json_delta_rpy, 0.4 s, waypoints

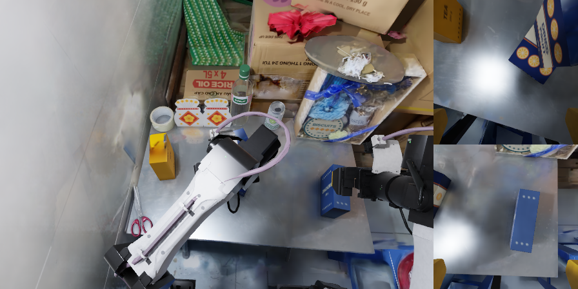R 272 -275 317, 50 -1 -86, 1 -100 2, 94. L 291 51 276, 38 15 -91, 25 -97 -6, 94. Camera 53 52 866, 47 3 -88, 5 -100 -1

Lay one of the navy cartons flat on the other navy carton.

{"left": {"position": {"x": 29.6, "y": -88.5, "z": -33.2}, "rotation": {"roll": 0.0, "pitch": -9.0, "yaw": 8.1}}}
